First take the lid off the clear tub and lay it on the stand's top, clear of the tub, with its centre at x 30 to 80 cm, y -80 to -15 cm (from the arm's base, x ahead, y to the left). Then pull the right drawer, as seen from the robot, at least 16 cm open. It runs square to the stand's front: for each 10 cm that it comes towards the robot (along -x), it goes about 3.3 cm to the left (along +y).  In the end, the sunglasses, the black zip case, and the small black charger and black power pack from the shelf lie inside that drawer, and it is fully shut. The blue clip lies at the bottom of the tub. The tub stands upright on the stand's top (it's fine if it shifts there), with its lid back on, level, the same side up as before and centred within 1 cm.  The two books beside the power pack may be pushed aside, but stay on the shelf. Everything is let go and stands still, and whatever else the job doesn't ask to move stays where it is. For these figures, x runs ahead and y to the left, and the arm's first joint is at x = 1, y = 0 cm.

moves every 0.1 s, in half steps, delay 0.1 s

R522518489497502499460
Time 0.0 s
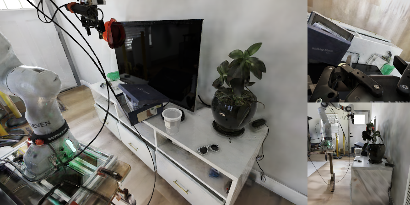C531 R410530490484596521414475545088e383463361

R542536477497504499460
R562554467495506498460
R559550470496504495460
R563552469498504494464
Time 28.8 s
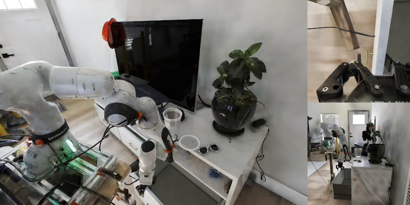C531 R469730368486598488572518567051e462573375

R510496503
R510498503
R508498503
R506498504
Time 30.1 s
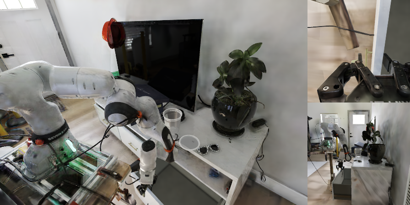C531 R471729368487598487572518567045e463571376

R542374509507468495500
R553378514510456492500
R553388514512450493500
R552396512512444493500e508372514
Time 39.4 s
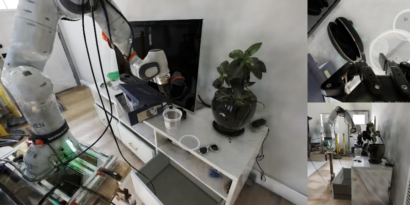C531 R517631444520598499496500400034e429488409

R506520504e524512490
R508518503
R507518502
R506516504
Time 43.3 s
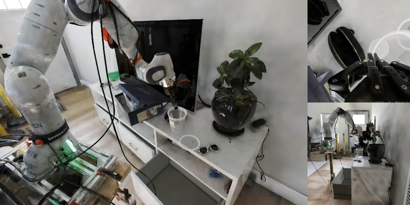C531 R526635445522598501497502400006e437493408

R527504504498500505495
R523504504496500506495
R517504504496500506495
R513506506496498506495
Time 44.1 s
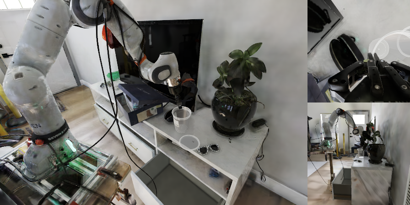C531 R532635446522598501498501400006e441496406

R503510501
R500510500
R498510501
R496510501
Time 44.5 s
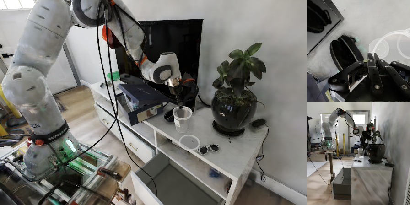C531 R533635446522598501499501400006e442496405

R496510500
R496510500
R495508498
R493508498
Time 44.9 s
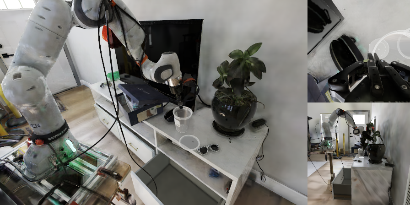C531 R533636446520598500499500400006e442497405

R492508497
R492508497
R492506497
R492506497500502500537
R492506497500502500537
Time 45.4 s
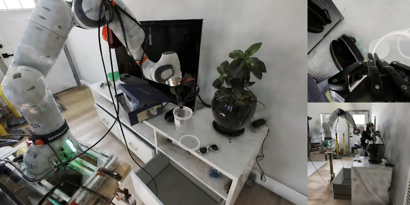C531 R533636446520598500499500400009e442498406

R495506498500500500534
R502492499501500497525
R508480503503500497515
R509476505502500495506
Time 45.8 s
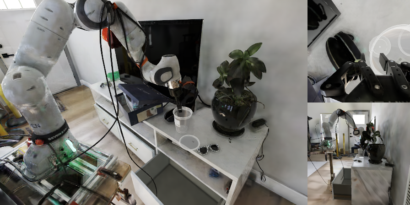C531 R531639445518598499498499400043e443499406

R509478505
R505482502
R502490499
R499496496
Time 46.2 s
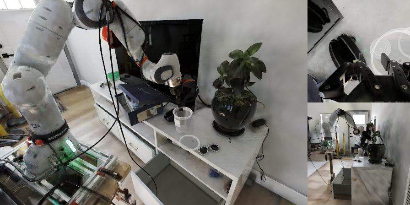C531 R533636447520598500498500400043e442498406

R496502495
R496504495
R496502495
R497476497
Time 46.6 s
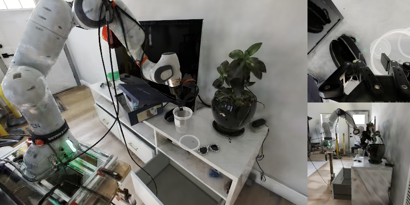C531 R533637446520598500498500400043e442497406

R497450499
R470440505504502499500
R438440507508506499500
R435458504507506502500
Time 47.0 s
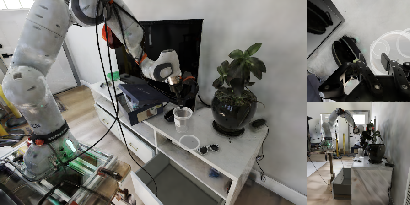C531 R531631447522598501497502400043e439494405

R419476506509508501500
R411490509513510499500
R410496512514510499500
R418524509517512500500
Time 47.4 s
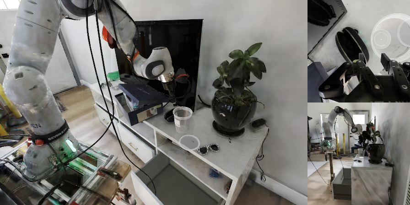C531 R520628448523597505494507400043e434488403

R431542506519514499500
R448550503517514500500
R470554499514512499500
R491554499513510499500
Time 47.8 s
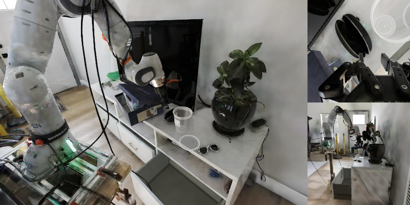C531 R510634448525596511489514402043e434487403

R505552502511508500500
R512546504509508501500
R513540506507506502500
R513534510507506502500
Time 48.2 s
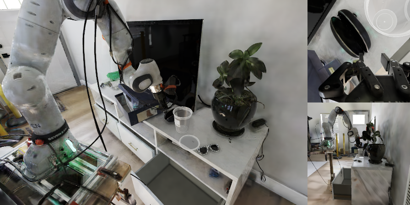C531 R509639446526596513486517402043e436490403

R514532514507504502500
R514530514506504500500
R516532513506504500500
R518530512506504500500
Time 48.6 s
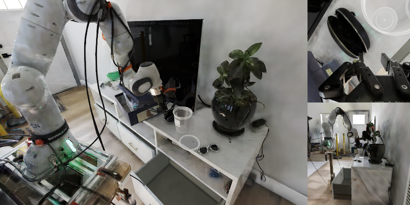C531 R509642446526596514485518403043e438492403

R517524515505504502500
R519518514505504502500
R519514516504504500500
R519512516
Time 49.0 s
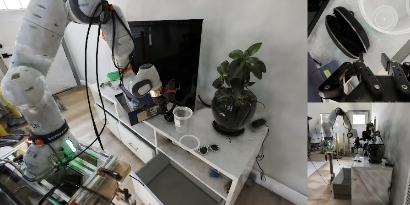C531 R509644446526595514485519403043e440493404

R517512517
R517512515
R512510508
R508506503
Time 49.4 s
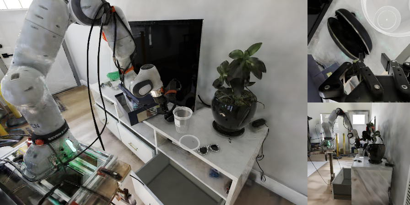C531 R510645447527595515482520404043e441494404

R504502499
hold
R497496499
R496496500
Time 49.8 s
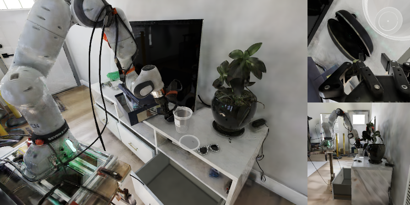C531 R512646448527595516483521404043e442496404

R496496500
R497496499
R497496497
R497496497
R497496497
R497496497
R503518501507504491500
R508534503512506482500
R507540502512506482500
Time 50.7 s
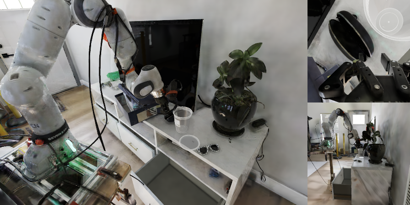C531 R512646448529594517483522404043e442497404

R503552501510504487500
R504552500507504491500
R509544505508504493500
R512534508507504495500
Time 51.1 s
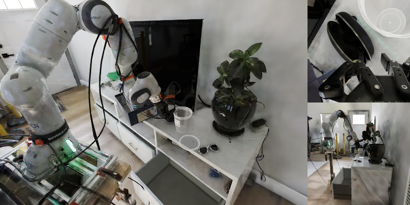C531 R512651448536591520484527405043e445502406

R513530512505504496500
R513528512
R513530512
R511532513
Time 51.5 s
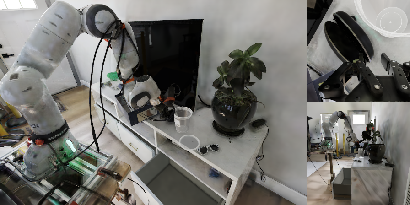C531 R513654447537591521484528406043e447505407

R511532513
R511528511
R509522512
R508516510
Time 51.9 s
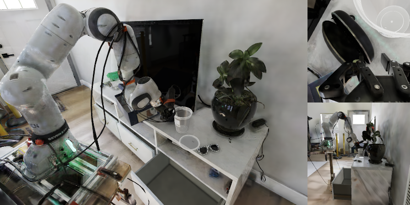C531 R513657448537590521483528406043e448508407

R508514510
R506512510
R506512509
R505512507
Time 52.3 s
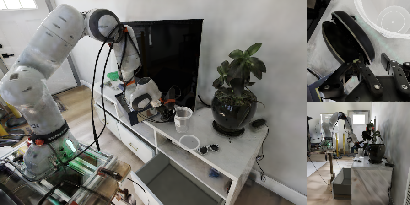C531 R514657448538590521484529406043e449509408

R502510506
R501506504
hold
hold
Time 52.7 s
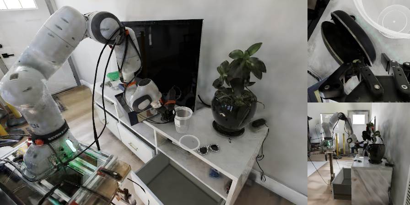C531 R515659449538590521483530406043e449510408

R499496503
R498496501
R498496501
R497496499
R497496499
R497498499
R497498499
R497496499
R497498499500498500460
R497498499500498500460
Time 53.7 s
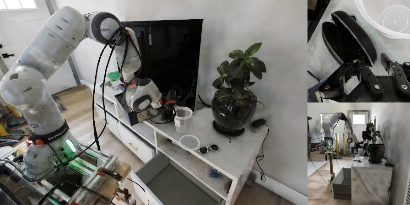C531 R515659449538590521482530406041e449511408

R497498499500498500462
R497498499500498500472
R497498499500500500481
R499498496500500500489
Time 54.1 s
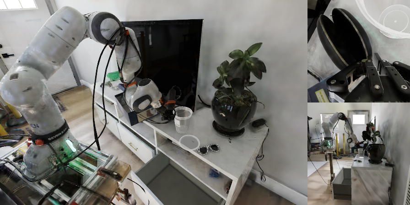C531 R515659449538590522483530406012e449511408

R499498496501500502490
R499498496501500502490
R499498496500500500490
R500496496
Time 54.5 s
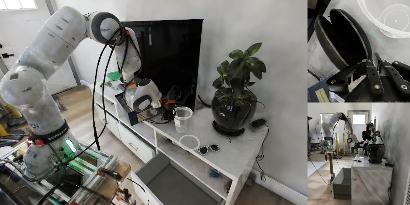C531 R514659449538590522483530406011e449511408

R501496497
R501496497
hold
hold
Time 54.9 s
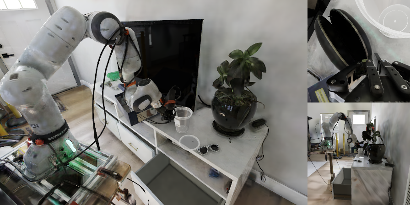C531 R514659449538590522483530406011e449510408

hold
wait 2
R487476501
R475454501
R448452493500500506490
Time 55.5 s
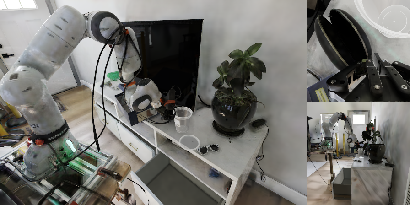C531 R514658449538590522483530406011e449509407

R421458486501502513490
R405470477502502516490
R398480465501504519490
R401484455501504519490
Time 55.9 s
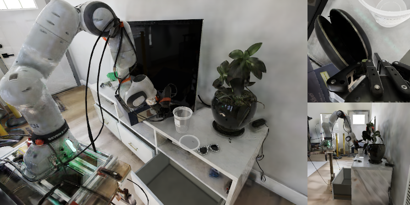C531 R504653447534591522481530406011e446502405

R405484449501506519490
R434486464501504513490
R439484460501508513490
R439482455501510513490
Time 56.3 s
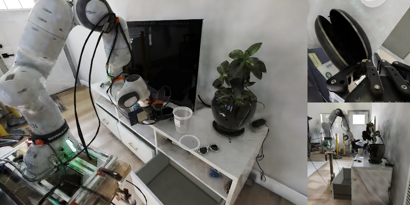C531 R491652440527594522477528407011e445496400

R432482447501512514490
R449484458502510510490
R454482449502514510490
R459482441502520510490
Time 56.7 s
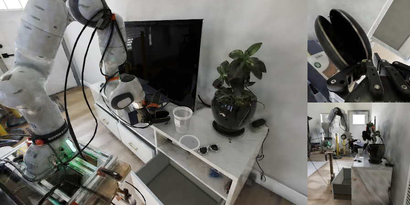C531 R482651433522595520470526408011e444492395

R456480431500526511490
R469482448501520508490e483472474
R468488446501522508490
R468496440499526509490
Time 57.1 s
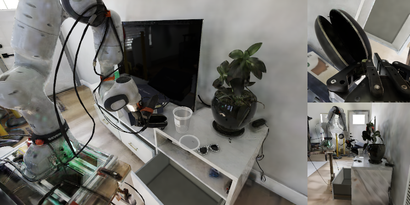C531 R475650423518597518460524412011e443489390

R466502430498530512490
R470524430497530514490
R477544436498532516490
R482556445498530518490
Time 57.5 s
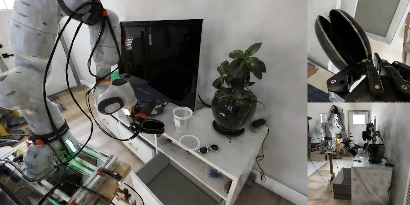C531 R468651412513598514444519419011e444489386

R489578457497528520490
R494596468498526522490
R504610477499526524490
R513592489498518518490
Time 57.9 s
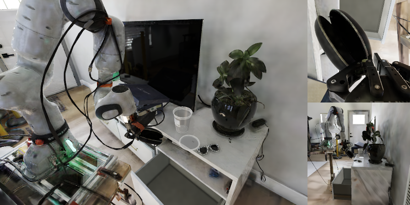C531 R464660405505599512432512427011e450495382

R519598495500518517490
R520604496500518517490
R520614496500520522490
R519596499500516517490
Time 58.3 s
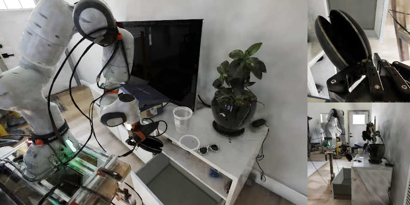C531 R464671403498599511426506433011e457504380

R520600501500516517490
R519606503500518517490
R519616503501520519490
R517596506502516516490
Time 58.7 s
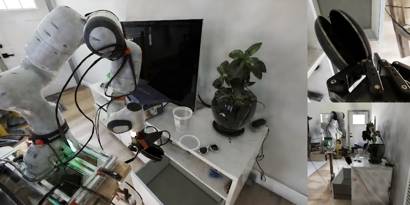C531 R465681402493599511421501438011e461513378

R517602504502518516490
R515608505503518518490
R515618505502520521490
R514598507502516516490
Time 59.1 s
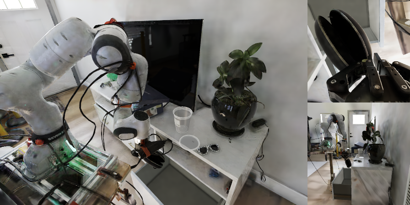C531 R466692401486598513417496445011e465523375

R514604507502518516490
R511608506502520516490
R511618506501522519490
R509600505501518514490
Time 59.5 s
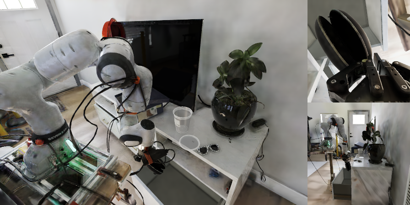C531 R467704401480597515413489452011e467536371

R507606506502518516490e503606475
R505610507503520518490
R505620507504522520490
R506600504504516516490
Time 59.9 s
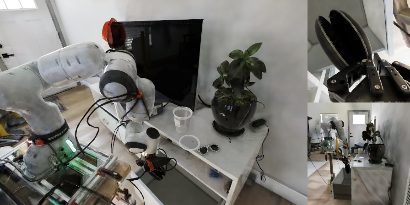C531 R468714401475596516411484458011e468545369

R504606505503518514490
R502612506504518516490
R500616506505520517490
R500602506503516514490
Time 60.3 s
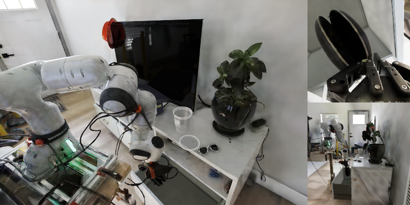C531 R469725400471594519409479465011e467557365

R498596505503516514490
R495588504503514512490
R496580506503514512490
R496572506504514511490
